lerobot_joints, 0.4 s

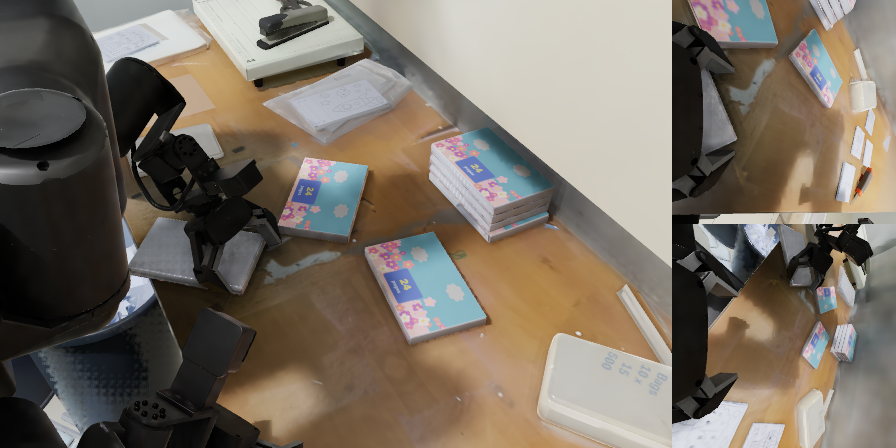R joints 92 -12 -20 -158 -3 14 23, 115 -226 81, 61 35 -71, 50 -86 0, 107. L joints 16 38 -36 -149 0 68 -18, 221 42 4, 32 -54 -78, -87 -49 -1, 107. Camera 13 -600 727, 34 65 -68, 89 -46 0
{"right_j1.pos": 91.6, "right_j2.pos": -11.9, "right_j3.pos": -19.8, "right_j4.pos": -157.6, "right_j5.pos": -2.8, "right_j6.pos": 14.4, "right_j7.pos": 23.5, "right_grip.pos": 100, "left_j1.pos": 16.3, "left_j2.pos": 38.5, "left_j3.pos": -36.3, "left_j4.pos": -148.6, "left_j5.pos": -0.4, "left_j6.pos": 68.3, "left_j7.pos": -18.1, "left_grip.pos": 100}

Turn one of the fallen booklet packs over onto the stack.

{"right_j1.pos": 91.6, "right_j2.pos": -11.9, "right_j3.pos": -19.8, "right_j4.pos": -157.6, "right_j5.pos": -2.8, "right_j6.pos": 14.4, "right_j7.pos": 23.5, "right_grip.pos": 100, "left_j1.pos": 38.8, "left_j2.pos": 34.1, "left_j3.pos": -15.1, "left_j4.pos": -152.7, "left_j5.pos": 2.3, "left_j6.pos": 62.6, "left_j7.pos": -12.1, "left_grip.pos": 100}
